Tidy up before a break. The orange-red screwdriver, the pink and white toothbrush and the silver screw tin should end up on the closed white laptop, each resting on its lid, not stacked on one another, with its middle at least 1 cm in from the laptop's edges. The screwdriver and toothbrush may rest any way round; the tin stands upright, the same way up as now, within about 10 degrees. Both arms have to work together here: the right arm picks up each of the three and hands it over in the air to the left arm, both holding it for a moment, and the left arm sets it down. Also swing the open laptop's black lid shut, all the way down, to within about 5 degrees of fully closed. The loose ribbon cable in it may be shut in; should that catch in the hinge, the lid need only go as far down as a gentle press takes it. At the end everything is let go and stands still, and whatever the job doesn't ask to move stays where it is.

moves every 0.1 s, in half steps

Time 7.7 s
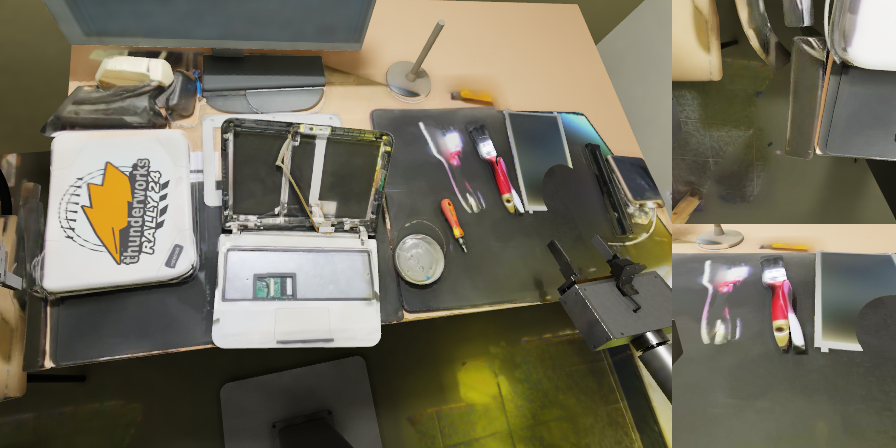C569 R623633291484535592599502516080e658611145 L411637268501600496598500519080e415611211

R483508505490498498460
R467508514483496495460 L503504496
R435512531467494490479 L503504496
R411522541451492487495 L503504496
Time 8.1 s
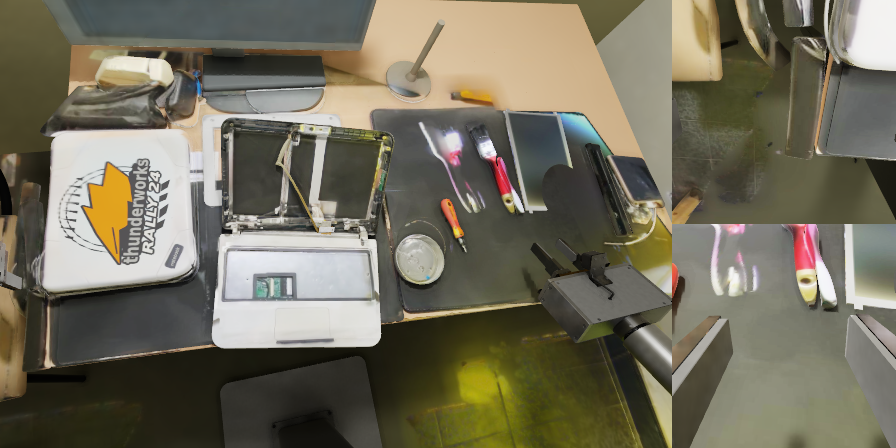C569 R614642292484559579598500520041e648620159 L411637268501600496598500519080e415611211

R393516552447490488500 L503504496
R383512560446490486500 L503502496
R394510560453490490500e374510713
R409508557463492491500
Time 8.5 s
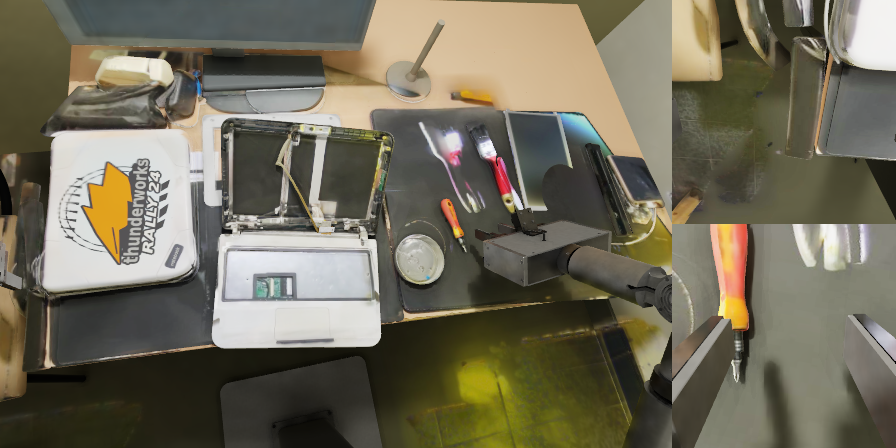C569 R595648299486585550596499527040e625630199 L411637268501600496598500519080e415611211

R442506538479494494500
R467502525492496499500
R490502510
R499498506
